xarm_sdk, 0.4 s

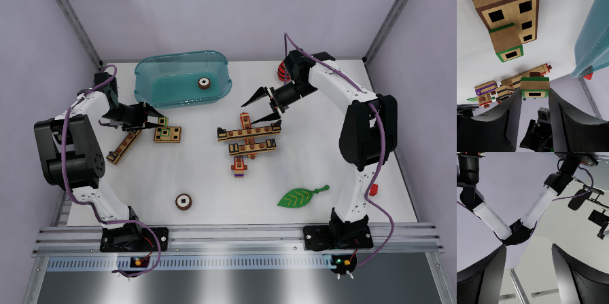R 306 -44 232, -23 87 -44, -78 -44 -45, 51. L 373 252 105, 30 -46 -83, 94 -1 35, 31. Camera -165 17 872, 48 0 -88, -1 -100 -1
right.set_servo_cartesian([305.7, -43.7, 232.4, -134.3, 51.0, -22.0])
right.set_gripper_position(504)
left.set_servo_cartesian([372.8, 252.1, 105.3, 157.3, 25.6, 79.0])
left.set_gripper_position(304)

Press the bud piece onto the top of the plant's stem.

right.set_servo_cartesian([304.7, -45.7, 244.4, -132.1, 48.8, -20.3])
right.set_gripper_position(514)
left.set_servo_cartesian([361.5, 253.3, 92.8, 160.8, 27.2, 82.1])
left.set_gripper_position(173)
